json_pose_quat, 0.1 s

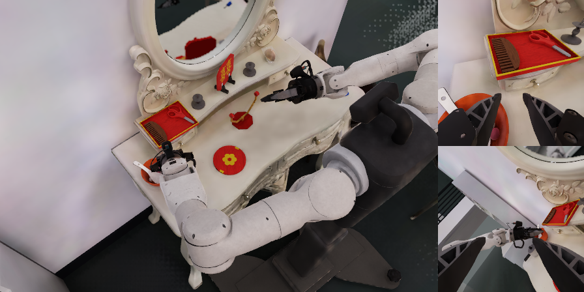R 358 6 410, 32 94 9, 59 -12 -80, 74. L 502 335 224, 70 -29 -66, -34 -94 5, 35. Camera -124 614 1357, 41 -33 -85, -63 -77 0
{"right": {"position": [0.358, 0.006, 0.410], "rotation": [0.654, -0.665, -0.104, -0.345], "gripper": 0.074}, "left": {"position": [0.502, 0.335, 0.224], "rotation": [0.094, 0.898, -0.146, 0.404], "gripper": 0.035}}

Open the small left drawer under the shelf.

{"right": {"gripper": 0.075}, "left": {"position": [0.501, 0.317, 0.220], "rotation": [0.083, 0.905, -0.122, 0.398], "gripper": 0.034}}
